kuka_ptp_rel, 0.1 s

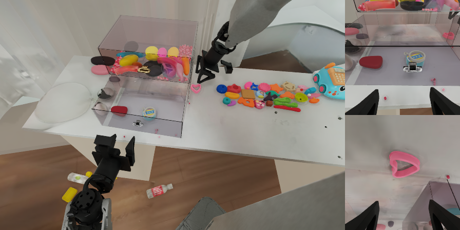R joints 38 -144 19 104 80 -6 -25, 505 -467 83, 29 28 -91, -70 71 0, 60. L joints 1 26 -31 -122 19 32 15, 473 -56 102, 56 -79 -25, -81 -58 0, 61. Torso joints -522. Base. Head -45 55. Camera 186 4 597, 41 -39 -82, -70 -71 0

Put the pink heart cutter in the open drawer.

R: PTP_REL {A1 0.36, A2 0.57, A3 -0.21, A4 -0.14, A5 0.72, A6 0.01, A7 0.41}
R: GRIP(61.4)
L: GRIP(62.7)
